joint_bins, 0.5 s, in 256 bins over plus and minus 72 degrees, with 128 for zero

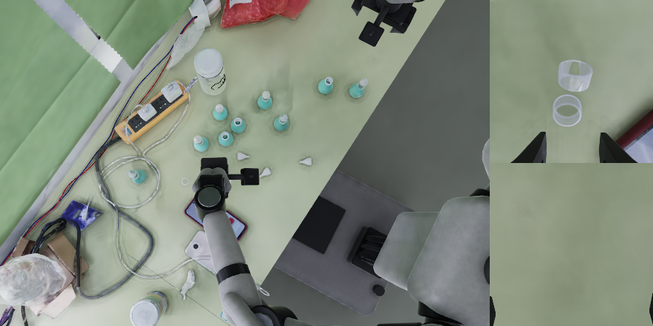R joints -52 98 -68 -106 -3 -3 -56, 293 -464 187, 0 0 -100, 100 -2 0, 89. L joints -52 22 -70 -70 -37 -16 -63, 468 59 47, 0 0 -100, -49 87 0, 30. Camera 362 101 1157, 6 -11 -99, -89 -46 0

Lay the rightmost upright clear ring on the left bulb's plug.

128 128 128 128 128 128 128 253 128 128 128 128 128 128 128 89
